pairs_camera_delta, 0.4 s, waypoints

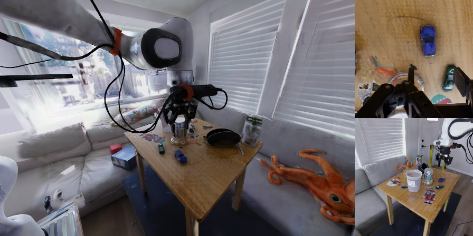R 10 42 475, 1 92 39, -91 16 -37, 56. Camera 358, -3 -92 -39

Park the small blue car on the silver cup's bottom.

position x=+0 y=+72 z=+11 rotation rx=-0.2 ry=-0.3 rz=-1.5 grip=+1
